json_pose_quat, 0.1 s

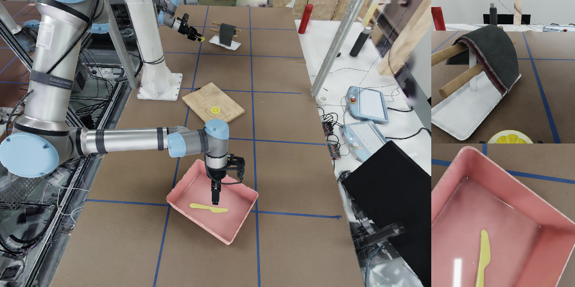R 412 -806 169, 1 -34 -94, 2 -94 34, 87. L 208 477 81, 87 3 -49, 3 -100 0, 57. Camera 434 -1137 996, -4 57 -82, 100 7 0
{"right": {"position": [0.412, -0.806, 0.169], "rotation": [0.174, 0.985, 0.011, 0.004], "gripper": 0.087}, "left": {"position": [0.208, 0.477, 0.081], "rotation": [0.007, -0.863, -0.014, -0.505], "gripper": 0.057}}

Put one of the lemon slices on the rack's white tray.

{"right": {"gripper": 0.088}, "left": {"position": [0.197, 0.529, 0.079], "rotation": [0.012, -0.842, -0.022, -0.539], "gripper": 0.017}}
